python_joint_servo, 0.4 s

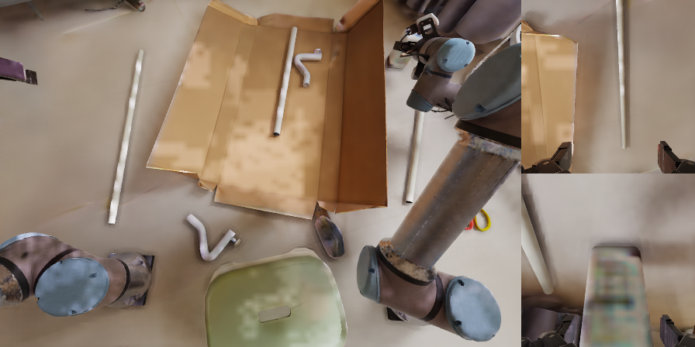R joints 72 -46 93 -191 -81 -6, 845 -513 116, 81 -10 -58, 13 99 0, 87. L joints 72 -127 112 -103 -80 -15, 371 488 431, 50 2 -86, -1 100 1, 88. Camera 76 1 756, 35 4 -94, 5 -100 -2
right.servo_j([1.258, -0.808, 1.631, -3.333, -1.412, -0.099])
right.gripper.move(0.087)
left.servo_j([1.264, -2.225, 1.955, -1.794, -1.402, -0.261])
left.gripper.move(0.088)

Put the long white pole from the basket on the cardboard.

right.servo_j([1.254, -0.831, 1.658, -3.338, -1.409, -0.102])
right.gripper.move(0.088)
